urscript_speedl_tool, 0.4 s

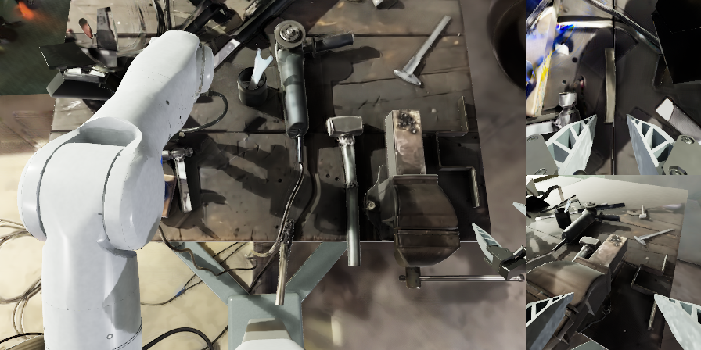R 402 685 106, -33 59 74, 91 -1 42, 82. L -194 820 337, -26 96 0, -1 -1 100, 31. Camera 888, 0 97 26, 100 0 0

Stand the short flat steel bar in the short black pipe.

speedl(in_tool([0.000, 0.000, 0.000, 0.00, 0.00, 0.00]), a=5) # right
rq_move(2) # right
speedl(in_tool([-0.010, -0.002, 0.101, 0.06, -0.02, -0.22]), a=5) # left
rq_move(162) # left
